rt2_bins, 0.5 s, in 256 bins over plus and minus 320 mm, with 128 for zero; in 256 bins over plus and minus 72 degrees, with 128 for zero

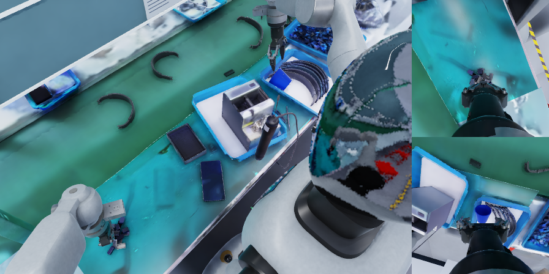R 442 -604 116, -32 5 -95, 23 -96 -13, 95. L 394 301 13, 0 1 -100, -90 44 0, 0. Camera 37 236 964, 37 -38 -85, -71 -70 0

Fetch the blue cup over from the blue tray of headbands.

0 125 129 115 128 128 123 31 128 128 128 128 128 128 255
